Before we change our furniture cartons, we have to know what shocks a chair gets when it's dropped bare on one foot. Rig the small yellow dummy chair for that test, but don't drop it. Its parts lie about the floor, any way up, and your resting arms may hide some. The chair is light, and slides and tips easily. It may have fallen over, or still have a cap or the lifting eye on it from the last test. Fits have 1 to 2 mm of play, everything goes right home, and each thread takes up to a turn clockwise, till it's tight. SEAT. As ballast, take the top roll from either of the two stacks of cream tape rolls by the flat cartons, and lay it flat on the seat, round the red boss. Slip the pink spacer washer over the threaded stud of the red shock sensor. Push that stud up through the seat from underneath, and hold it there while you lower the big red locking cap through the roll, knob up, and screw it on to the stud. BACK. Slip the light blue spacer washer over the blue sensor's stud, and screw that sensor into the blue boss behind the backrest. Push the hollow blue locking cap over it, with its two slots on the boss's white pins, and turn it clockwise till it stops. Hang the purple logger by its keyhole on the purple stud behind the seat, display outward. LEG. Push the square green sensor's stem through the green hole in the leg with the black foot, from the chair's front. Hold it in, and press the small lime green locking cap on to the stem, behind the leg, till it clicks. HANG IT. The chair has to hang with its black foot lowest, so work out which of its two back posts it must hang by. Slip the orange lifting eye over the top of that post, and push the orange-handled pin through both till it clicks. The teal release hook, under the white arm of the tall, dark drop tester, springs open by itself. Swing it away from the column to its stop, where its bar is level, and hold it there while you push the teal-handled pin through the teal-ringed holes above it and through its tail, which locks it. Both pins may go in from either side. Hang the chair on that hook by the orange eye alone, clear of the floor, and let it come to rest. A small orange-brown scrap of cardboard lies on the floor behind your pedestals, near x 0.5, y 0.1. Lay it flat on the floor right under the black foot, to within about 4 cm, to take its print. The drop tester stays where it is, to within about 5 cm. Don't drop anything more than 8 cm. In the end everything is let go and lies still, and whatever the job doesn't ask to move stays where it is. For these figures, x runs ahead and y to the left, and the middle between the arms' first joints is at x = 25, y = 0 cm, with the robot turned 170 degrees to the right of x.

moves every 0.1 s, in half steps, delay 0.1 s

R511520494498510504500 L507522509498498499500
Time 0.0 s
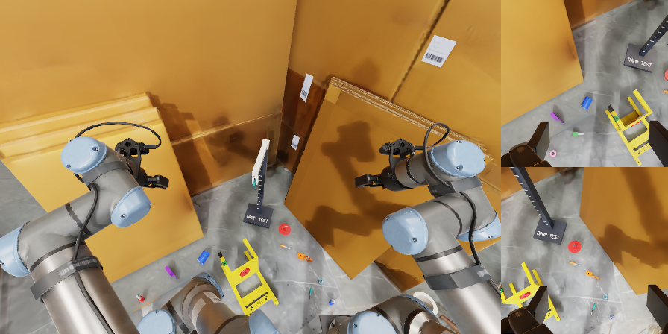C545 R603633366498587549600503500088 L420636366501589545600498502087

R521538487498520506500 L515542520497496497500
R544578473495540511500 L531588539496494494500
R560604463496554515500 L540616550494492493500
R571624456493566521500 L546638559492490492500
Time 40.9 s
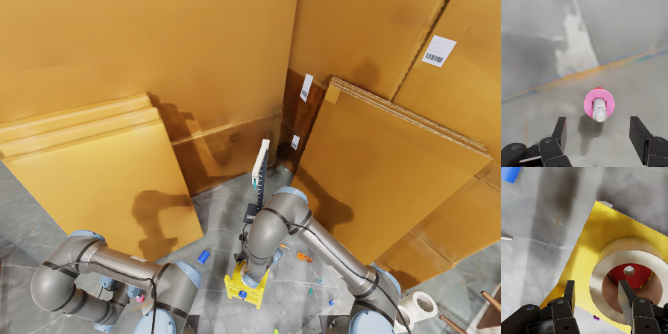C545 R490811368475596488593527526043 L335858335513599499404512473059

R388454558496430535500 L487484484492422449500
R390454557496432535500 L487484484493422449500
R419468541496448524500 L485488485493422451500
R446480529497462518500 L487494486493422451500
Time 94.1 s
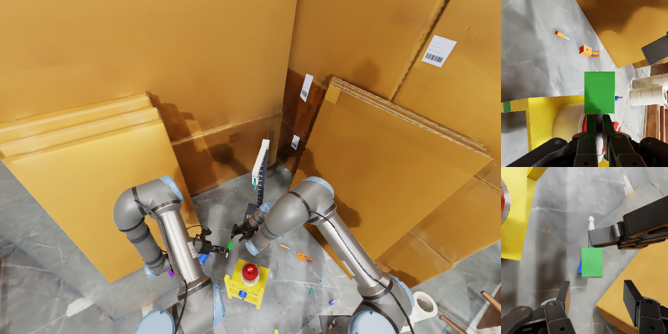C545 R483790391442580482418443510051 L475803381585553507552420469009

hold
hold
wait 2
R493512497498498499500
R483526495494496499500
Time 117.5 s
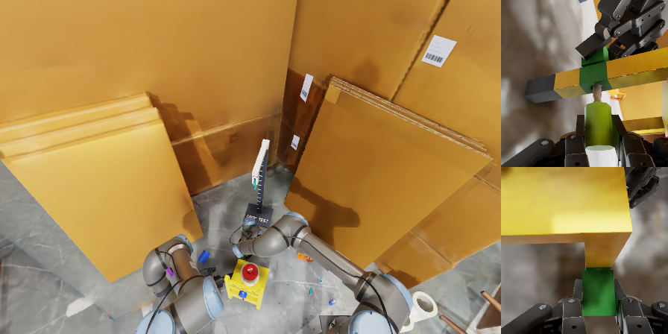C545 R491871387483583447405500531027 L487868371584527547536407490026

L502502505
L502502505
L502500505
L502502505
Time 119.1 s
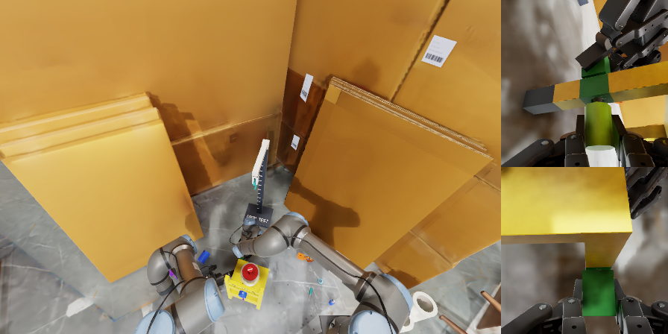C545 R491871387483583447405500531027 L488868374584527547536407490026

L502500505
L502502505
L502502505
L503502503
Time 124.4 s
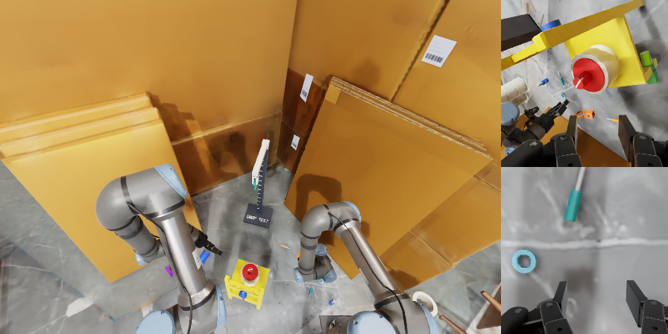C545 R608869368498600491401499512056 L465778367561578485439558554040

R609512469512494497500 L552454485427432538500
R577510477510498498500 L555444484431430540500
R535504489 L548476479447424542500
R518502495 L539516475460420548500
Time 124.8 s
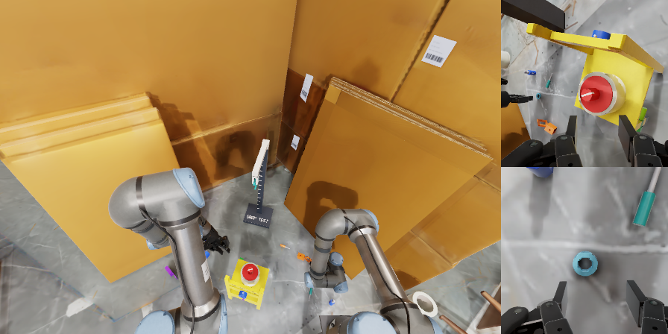C545 R626870364500600499400500509056 L475771364551582473414551493040

L533558464473420554500
L532572457476420555500
L538572436485420550500
L545564421489420545500
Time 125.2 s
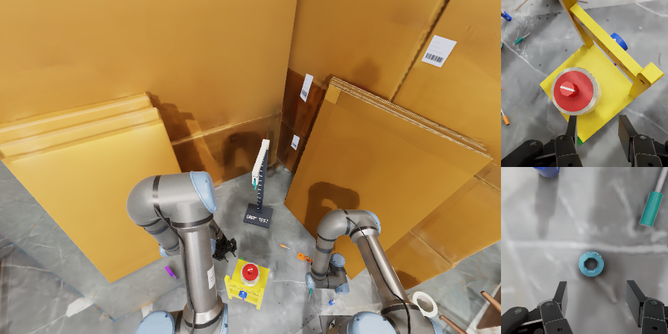C545 R627870363500600500400500509056 L481780358535592480420517442040

L558548394499422539500
L565542384503422534500
L557528398504440526500
L541520426503456519500
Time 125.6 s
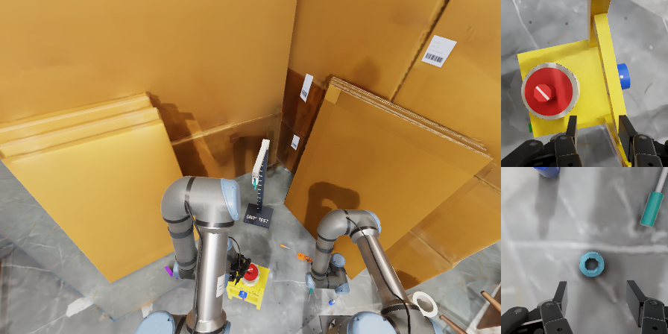C545 R627870363500600500400500509056 L492789340519598492456501410040

L518508464502480510500
L505504483500492504500
hold
hold
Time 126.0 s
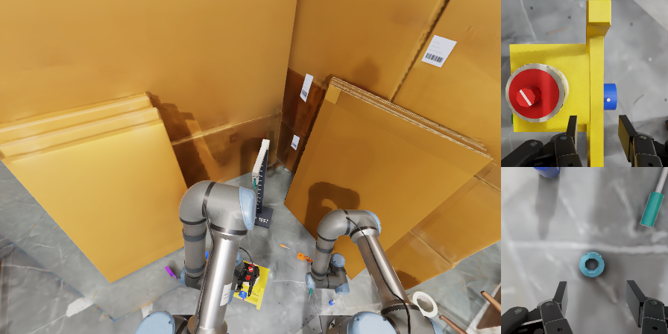C545 R628870363500600500400500509056 L496790333514599495468500405040

hold
hold
L502520501
L505538498
L507558494
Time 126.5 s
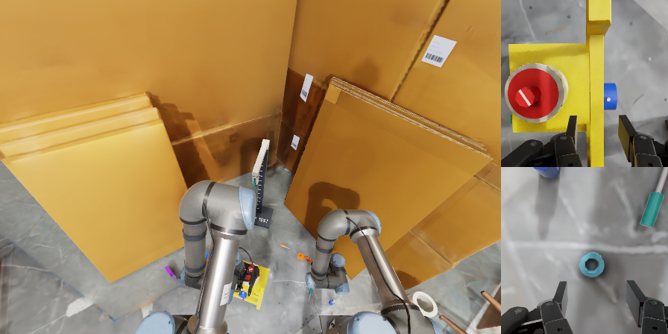C545 R628870363500600500400500509056 L496793333514599496468500405040

L508560492502500501500
L507556494
L507548494
L505540498
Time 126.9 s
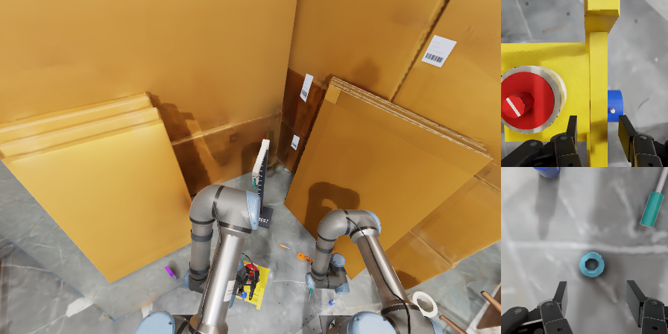C545 R628870363500600500400500509056 L498802333513599497469501405040

L504538495
L502524496
L502510496
hold
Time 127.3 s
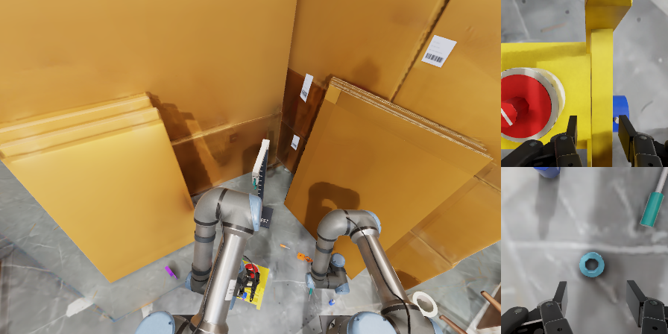C545 R628870363500600500400500509056 L498808333513599497469501405040

hold
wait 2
L500502500500500500460
L500502500500500500460
L498500499498500499461
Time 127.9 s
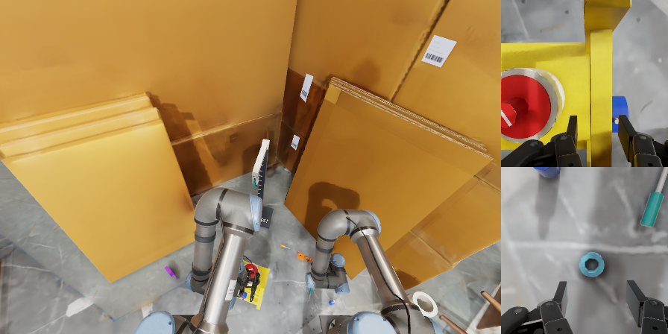C545 R628870363500600500400500509056 L499808333513599497468501405024

L499500497498500499476
L498500499500500500482
L500500500500500500482
L500500500500500500482
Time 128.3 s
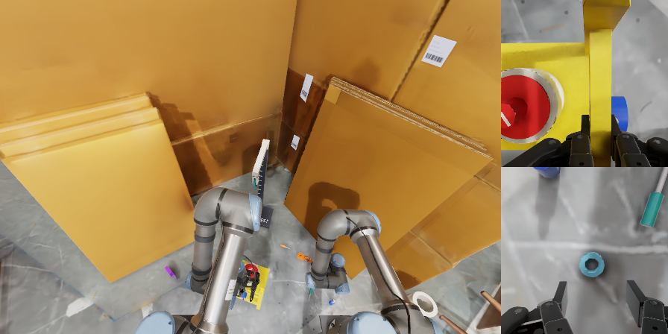C545 R628870363500600500400500509056 L498808332513599496468501405017

hold
hold
hold
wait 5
L500480500
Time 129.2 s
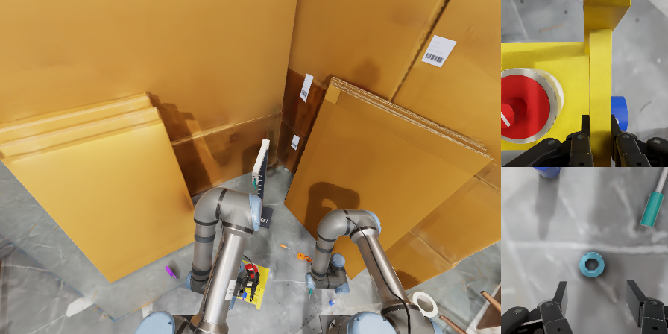C545 R628870363500600500400500509056 L498808332513599496468500405017

L500460500
L503450508500510500490
L508454523501520498490
L513472540501538498490
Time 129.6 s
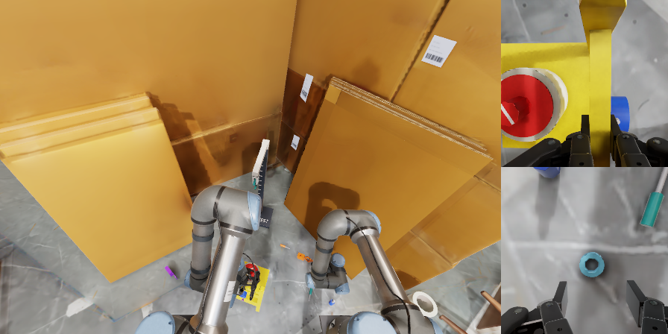C545 R628870363500600500400500509056 L499802333513599495465500406018

L518488554503550499490
L521498561503558499490
L522498560503560499490
L520498561501560498490
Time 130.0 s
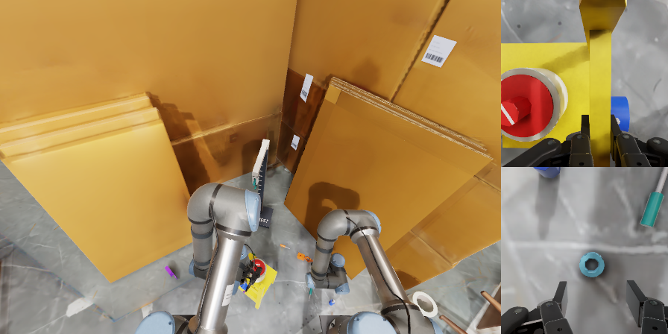C545 R628870363500600500400500509056 L502799342512599492438501422018

L521498561503560499490
L520498561501558498490
L521498561503558497490
L521498561501560498490
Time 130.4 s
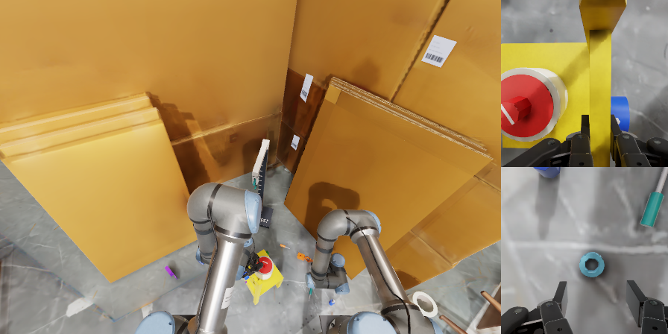C545 R628870363500600500400500509056 L505799353509599488413502450018

L521498561503560499490
L521498561501560498490
L521498561503558497490
L522500560501558498490
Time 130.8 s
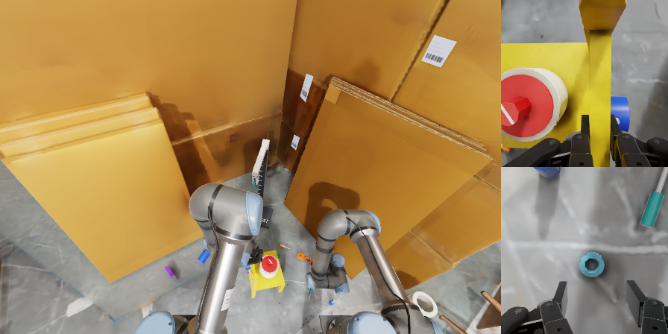C545 R628870363500600500400500509056 L509799364506599486401504486018

L520502554501556498490
L514516539500542500490
L510528526501528498490
L504540511500512500490
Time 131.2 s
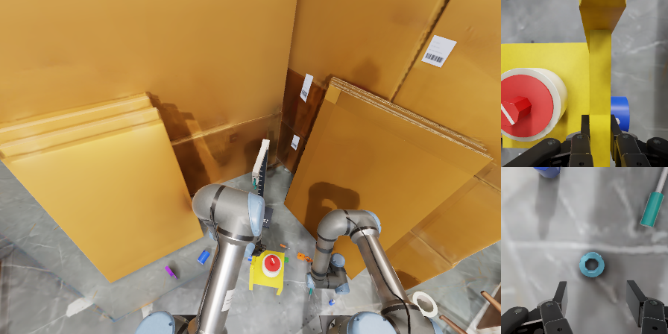C545 R628870363500600500400500509056 L512802373502599486402505519018

L504540506
L500526500
L500510500
hold
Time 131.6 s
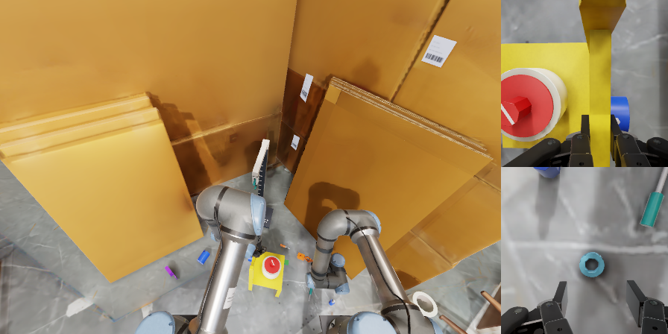C545 R628870363500600500400500509056 L512806374502599486402505521018

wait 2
L500502500
L500504500
L500506500
L502508501
L501508503
L501506503
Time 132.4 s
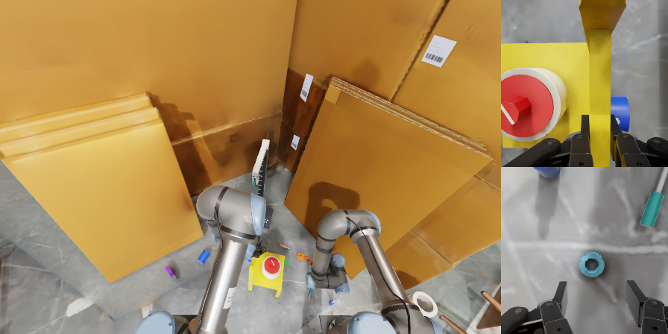C545 R628870363500600500400500509056 L512807374502599486402505521018

hold
hold
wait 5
L501500498500500500526
L501500498500500500526
